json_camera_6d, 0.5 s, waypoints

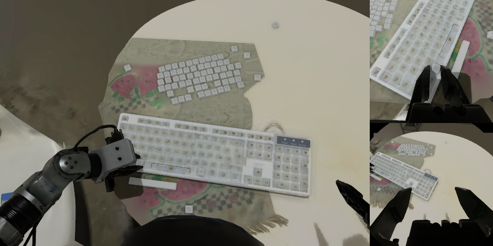R 295 88 514, -29 -45 85, 94 -30 16, 82. L -105 88 693, 67 4 74, 27 92 -29, 18. Camera 699, 0 -38 -92
{"right": {"position": [0.295, 0.088, 0.514], "rotation": [-0.177, -0.843, -0.508, 0.942, -0.295, 0.162], "gripper": 0.082}, "left": {"position": [-0.105, 0.088, 0.693], "rotation": [0.691, -0.394, -0.607, 0.265, 0.918, -0.294], "gripper": 0.018}}

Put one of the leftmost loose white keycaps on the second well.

{"right": {"position": [0.295, 0.088, 0.514], "rotation": [-0.177, -0.843, -0.508, 0.942, -0.295, 0.162], "gripper": 0.082}, "left": {"position": [-0.105, 0.093, 0.695], "rotation": [0.693, -0.400, -0.600, 0.266, 0.915, -0.304], "gripper": 0.005}}
